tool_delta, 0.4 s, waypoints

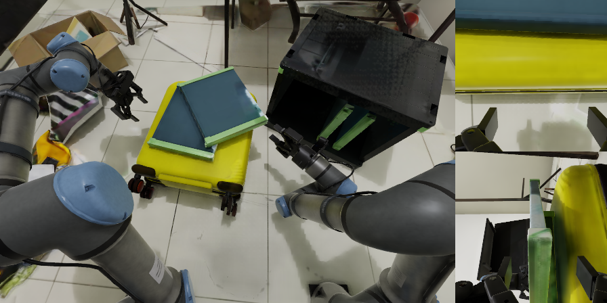R 175 610 371, -68 0 73, 0 100 0, 66. L -346 640 483, 41 91 -8, -19 0 -98, 88. Camera 855, 0 90 43, 100 -1 0

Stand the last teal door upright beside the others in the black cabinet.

R501498584500500500499 L500500500
